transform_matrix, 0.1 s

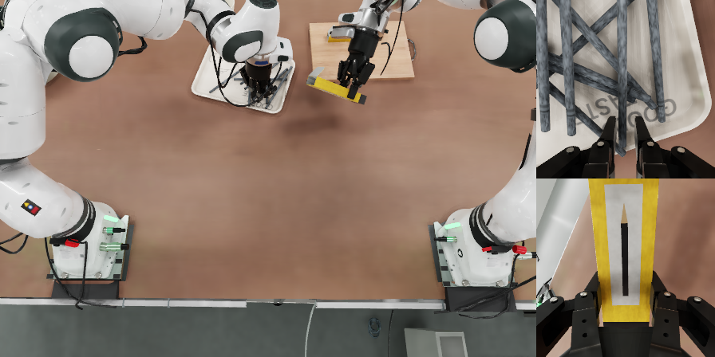R 381 -185 122, -82 29 -50, 58 43 -70, 45. L 428 78 34, -10 7 -99, -62 -78 1, 20. Camera -222 21 1028, 35 2 -94, 2 -100 -1
right matrix: -0.014 0.576 -0.817 0.381 0.856 0.430 0.288 -0.185 0.517 -0.695 -0.499 0.122; gripper: 0.045
left matrix: 0.775 -0.623 -0.103 0.428 -0.619 -0.782 0.071 0.078 -0.125 0.008 -0.992 0.034; gripper: 0.020

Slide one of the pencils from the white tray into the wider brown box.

right matrix: -0.016 0.566 -0.824 0.385 0.851 0.441 0.287 -0.187 0.526 -0.696 -0.489 0.112; gripper: 0.005
left matrix: 0.775 -0.624 -0.098 0.432 -0.620 -0.781 0.076 0.077 -0.124 0.002 -0.992 0.029
